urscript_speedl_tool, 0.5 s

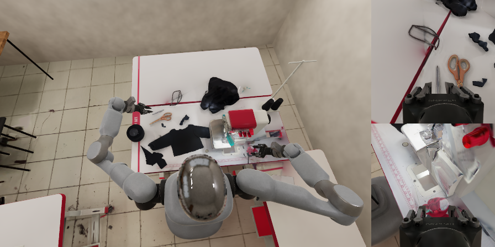R 440 1219 302, -52 82 25, 43 -1 90, 44. L -289 1204 622, 58 76 28, 44 0 -90, 30. Camera 1285, -2 92 39, 100 2 0

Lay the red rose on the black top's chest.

speedl(in_tool([0.024, -0.057, -0.002, 0.02, 0.04, -0.02]), a=5) # right
rq_move(217) # right
speedl(in_tool([0.000, 0.000, 0.000, 0.00, 0.00, 0.00]), a=5) # left
rq_move(179) # left
